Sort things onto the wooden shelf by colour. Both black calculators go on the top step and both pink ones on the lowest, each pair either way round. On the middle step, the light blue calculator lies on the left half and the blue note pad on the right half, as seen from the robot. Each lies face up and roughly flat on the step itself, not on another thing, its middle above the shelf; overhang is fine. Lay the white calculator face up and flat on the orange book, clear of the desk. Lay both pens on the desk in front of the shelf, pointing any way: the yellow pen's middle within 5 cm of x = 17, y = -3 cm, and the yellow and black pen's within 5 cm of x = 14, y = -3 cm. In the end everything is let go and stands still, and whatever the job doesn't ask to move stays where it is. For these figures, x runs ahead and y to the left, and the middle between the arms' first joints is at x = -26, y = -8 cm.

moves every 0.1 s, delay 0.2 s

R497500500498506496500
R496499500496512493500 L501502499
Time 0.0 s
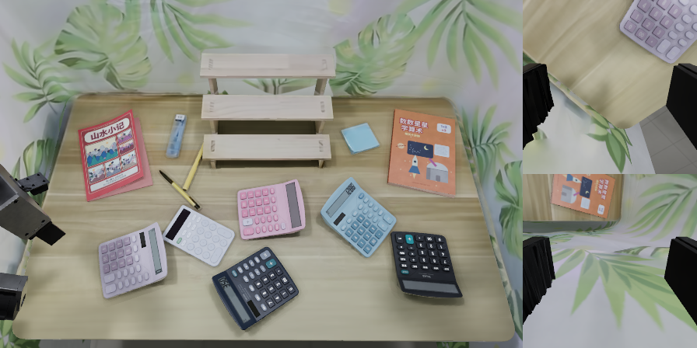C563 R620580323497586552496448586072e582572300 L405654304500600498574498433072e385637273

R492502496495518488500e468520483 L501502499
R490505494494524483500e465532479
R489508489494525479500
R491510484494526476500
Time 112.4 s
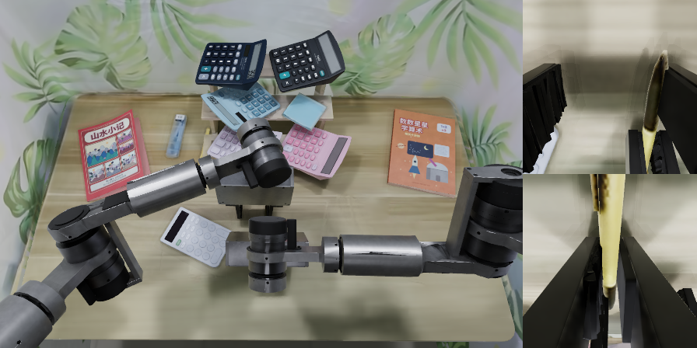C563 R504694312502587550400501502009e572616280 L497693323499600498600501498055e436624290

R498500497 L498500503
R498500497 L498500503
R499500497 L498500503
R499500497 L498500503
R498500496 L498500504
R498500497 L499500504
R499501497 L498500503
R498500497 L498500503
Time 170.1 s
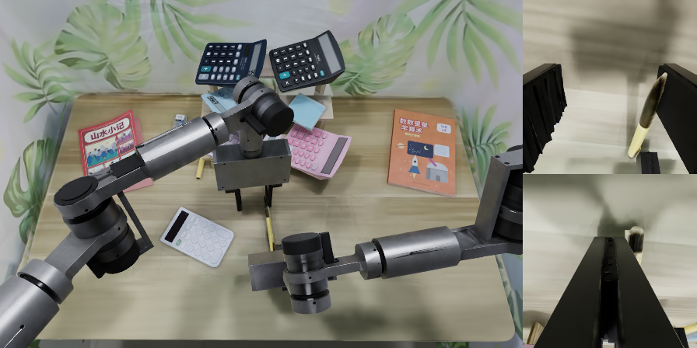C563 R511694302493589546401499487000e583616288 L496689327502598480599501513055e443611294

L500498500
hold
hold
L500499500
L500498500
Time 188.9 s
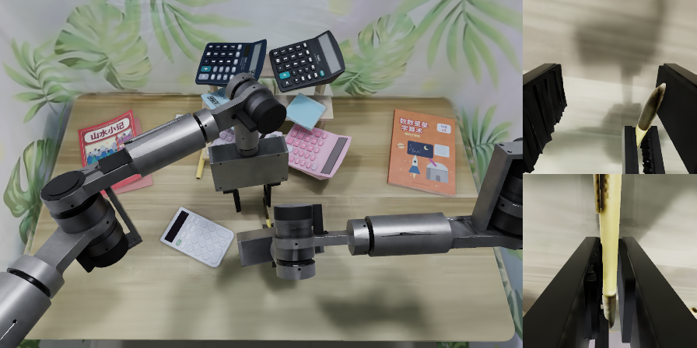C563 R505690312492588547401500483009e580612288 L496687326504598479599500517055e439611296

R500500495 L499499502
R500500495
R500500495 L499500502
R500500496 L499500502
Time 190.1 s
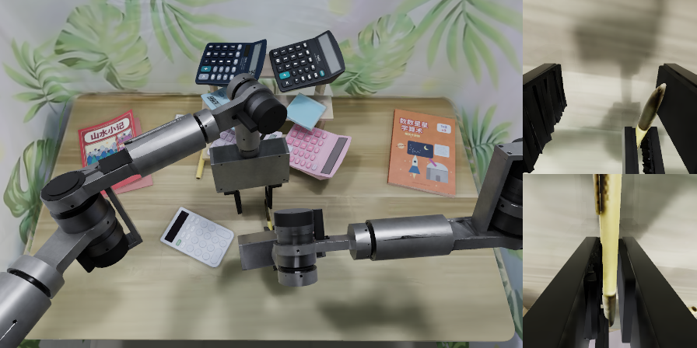C563 R506690311492588548401500484009e581613288 L497687325505597478599499516055e439611296

R499501497 L498500503
R500501497 L498500503
R500500496 L499500503
R499500496 L499499503
R499501497 L498499503
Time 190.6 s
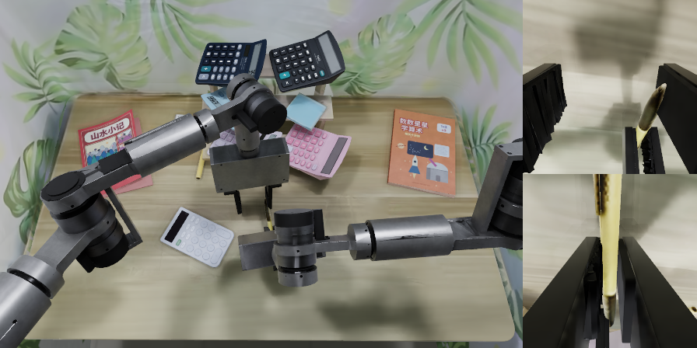C563 R506690311492588548401500484009e581613288 L497687325505597478599499516055e439611296

R499501497 L498500503
R500501497 L498500503
R500501497 L498500503
R499500496 L499500503
R499500496 L499500503
R499501497 L498500503
R500501497 L498500503
R500501496 L499500503
R499501497 L499500503
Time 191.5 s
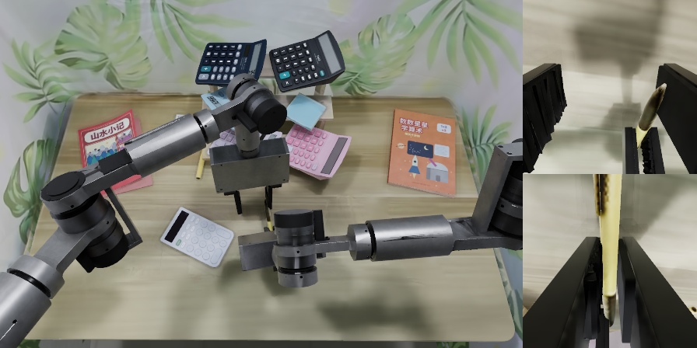C563 R506690311492588548401500484009e581613288 L497687324505597478599499516055e439611296

R499501497 L498500503
R499500497 L498499504
R500500497 L498499503
R500501496 L498500503
R500501497 L499500503
R499500497 L499500503
R499501496 L498500504
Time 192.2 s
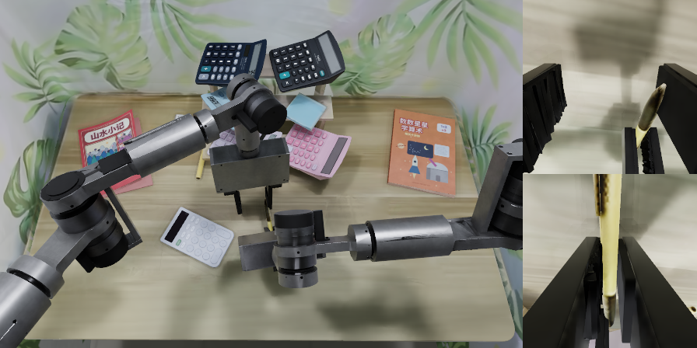C563 R506690310492588548401500484009e581613288 L497687324505597478599499516055e439611296

R500501497 L498500503
R499500497 L499500503
R499501496 L498499503
R500501497 L498499503
R500500497 L499500504
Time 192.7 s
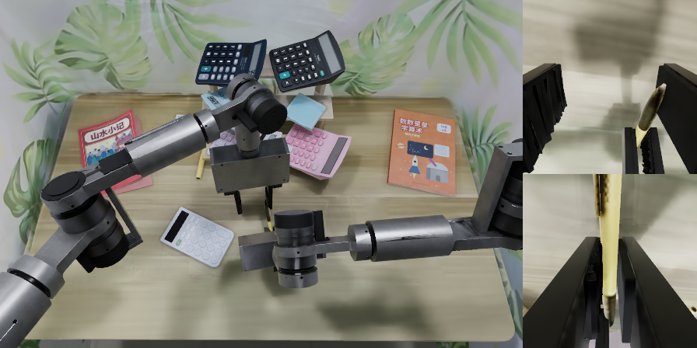C563 R506690310492588548401500484009e581613288 L497687324505597478599499516055e439611296

R500501496 L499500503
R499501496 L498500503
R499501497 L498500503
R499501497 L498500503
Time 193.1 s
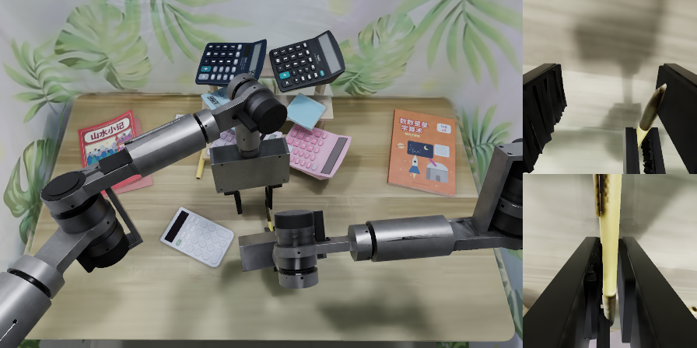C563 R506690310492588548401500484009e581613288 L497687324505597478599499516055e439611296

R499501497 L498500504
R500501496 L499500503
R500500496 L499499503
R499500497 L498499503
R499501497 L498500503
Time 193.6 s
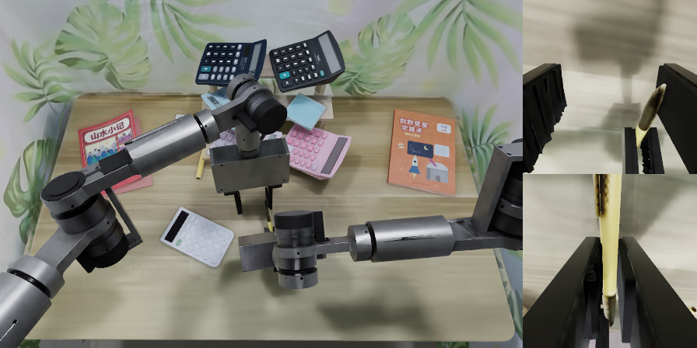C563 R506690310492587548401500484009e581613288 L497687324505597478599499516055e439611296

R500501496 L498500504
R500501497 L498500504
R499501497 L499500503
R499501496 L499499503
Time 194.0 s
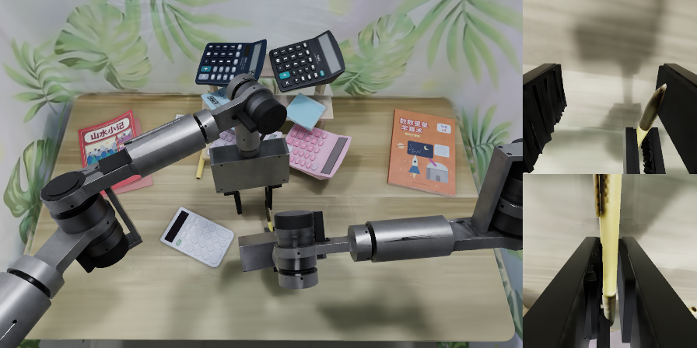C563 R506690310492587548401500484009e581613288 L497687324505597478599499516055e439611296

R500501496 L498499503
R500500497 L498500503
R499500497 L499500504
R499501496 L498500504
R500501496 L498500503
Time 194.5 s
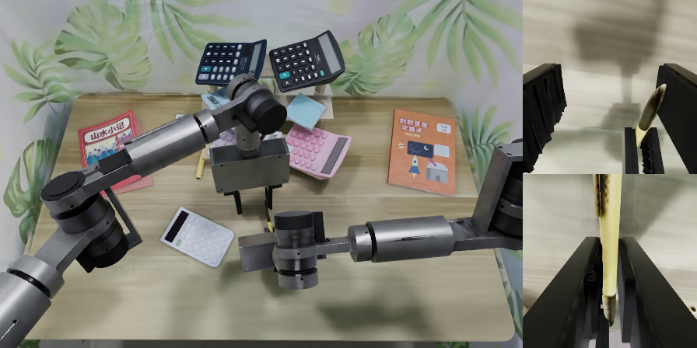C563 R506690310492587548401500484009e581613288 L497687324505597478599499516055e439611296

R500501497 L498500503
R499501497 L499500503
R499501496 L499500504
R500501496 L498499504
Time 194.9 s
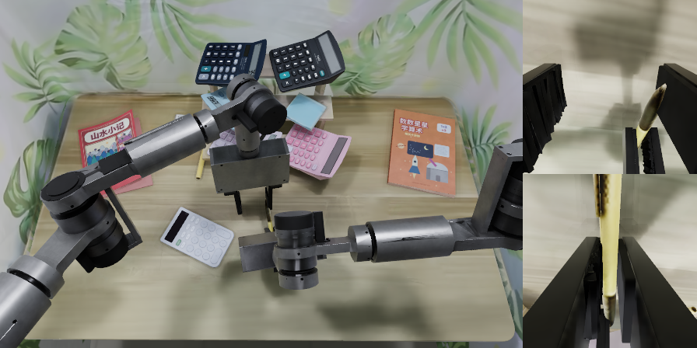C563 R506690310492587548401500484009e581613288 L497687324505597478599499516055e439611296

R499501497 L498499503
R499501497 L498500503
R500500496 L498500503
R500500496 L499499504
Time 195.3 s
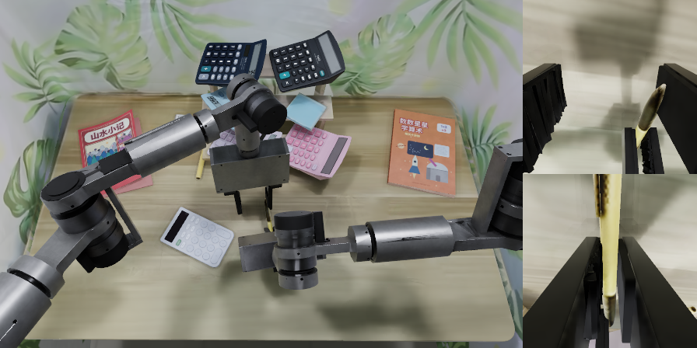C563 R506690310492587548401500484009e581613288 L497687324505597478599499516055e439611296

R499501496 L499500503
R499501497 L498500503
R499501497 L498500504
R500501496 L498500504
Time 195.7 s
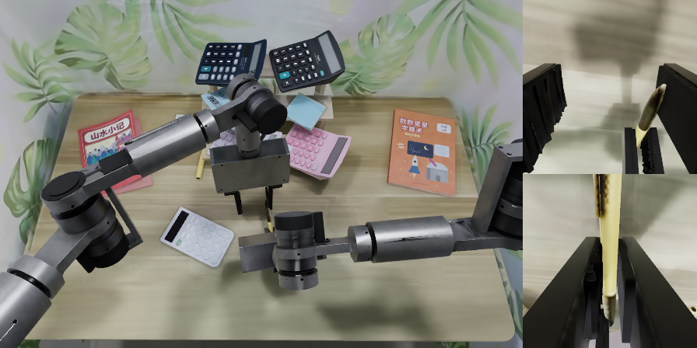C563 R506690310492587548401500484009e581613288 L497687324505597477599499516055e439611296

R500501496 L498499503
R499501497 L499499503
R499501497 L499500504
R500501496 L498500504
R500501496 L498499503
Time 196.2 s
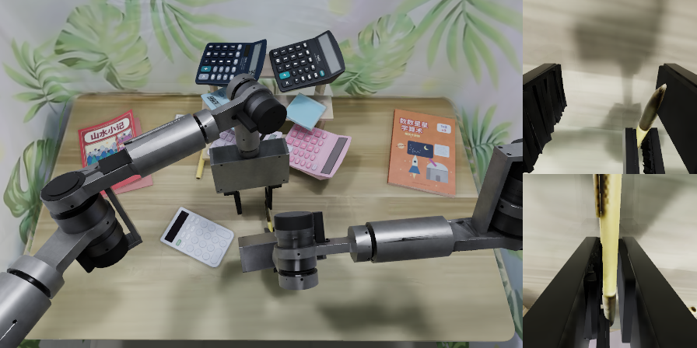C563 R506690310492587548401500484009e581613288 L497687324505597477599499516055e439611296

R499501497 L499499503
R499500496 L498500503
R500501496 L498500503
R500501496 L499500504
